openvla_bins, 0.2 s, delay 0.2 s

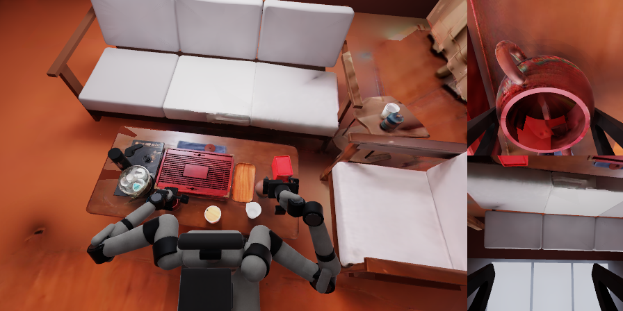R 181 97 997, 0 -40 91, -100 0 0, 89. L -345 258 1357, -2 48 88, -16 87 -47, 80. Camera 1374, 2 -47 -88

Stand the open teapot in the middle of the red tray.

128 128 128 128 128 128 253 146 105 114 124 128 129 182
